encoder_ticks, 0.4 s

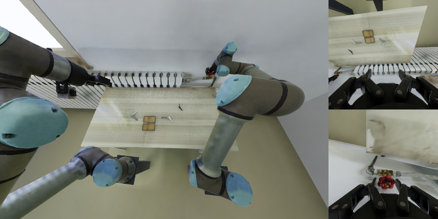R joints 77 -48 71 -133 -86 -24, 844 -337 129, 35 1 -94, -20 98 -7, 63. L joints 72 -126 111 -103 -83 -15, 375 355 434, 47 -2 -88, 3 100 -1, 88. Camera 79 9 770, 47 8 -88, 9 -99 -4
2927,1502,2853,530,1071,1779,63,2862,615,3314,877,1103,1882,88

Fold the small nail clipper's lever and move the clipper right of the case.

2924,1467,2865,550,1073,1777,63,2862,615,3314,877,1103,1882,88
